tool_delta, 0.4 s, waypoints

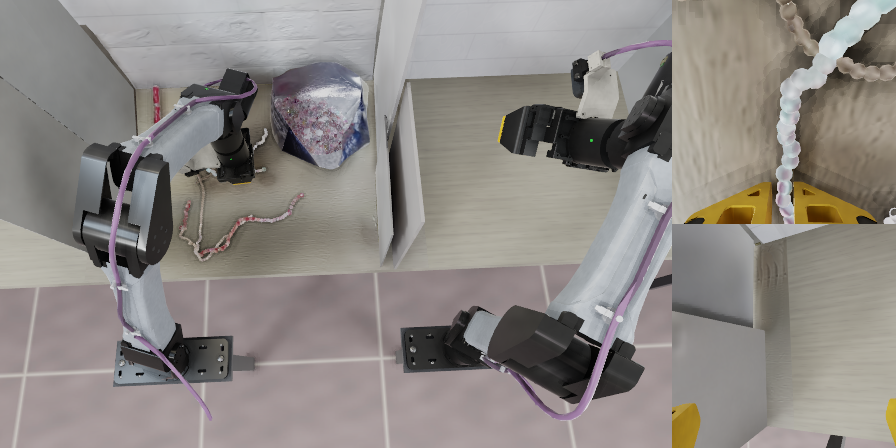R 284 587 315, -33 79 51, 93 37 3, 93. L -189 866 379, 0 100 -2, -12 2 99, 6. Camera 878, 0 95 30, 100 0 0

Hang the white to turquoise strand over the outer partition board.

R500500501500500500500 L485486404471498547494
